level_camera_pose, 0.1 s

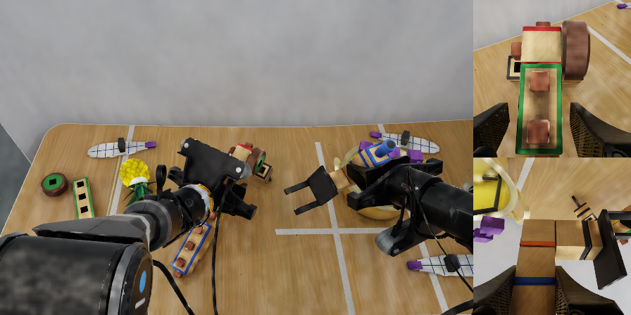R 205 487 346, -42 52 75, -89 -8 -44, 31. L -16 579 380, 39 62 68, 87 0 -50, 56. Camera 661, 0 80 60, 100 0 0
R551622336458552575411492456031 L496645345539562568587500450056

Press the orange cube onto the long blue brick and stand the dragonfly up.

R551622336458552575411492456019 L497644345541561568586500449056
